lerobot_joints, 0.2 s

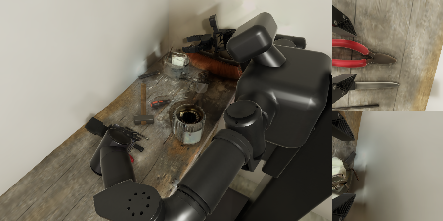R joints 0 -11 -31 -146 -3 68 45, 483 -335 215, 92 26 -28, 27 -96 -1, 103. L joints 106 99 94 -117 131 33 45, 431 303 30, 39 -13 -91, 8 -98 17, 76. Camera -19 613 816, 38 -58 -72, -85 -53 -1
{"right_j1.pos": -0.1, "right_j2.pos": -11.0, "right_j3.pos": -31.2, "right_j4.pos": -145.8, "right_j5.pos": -3.3, "right_j6.pos": 67.6, "right_j7.pos": 45.3, "right_grip.pos": 100, "left_j1.pos": 105.6, "left_j2.pos": 98.7, "left_j3.pos": 94.4, "left_j4.pos": -116.9, "left_j5.pos": 130.9, "left_j6.pos": 32.6, "left_j7.pos": 45.4, "left_grip.pos": 74}

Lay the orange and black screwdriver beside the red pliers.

{"right_j1.pos": -0.1, "right_j2.pos": -11.0, "right_j3.pos": -31.2, "right_j4.pos": -145.8, "right_j5.pos": -3.3, "right_j6.pos": 67.6, "right_j7.pos": 45.3, "right_grip.pos": 100, "left_j1.pos": 104.3, "left_j2.pos": 97.4, "left_j3.pos": 95.5, "left_j4.pos": -118.0, "left_j5.pos": 132.6, "left_j6.pos": 34.0, "left_j7.pos": 46.7, "left_grip.pos": 75}
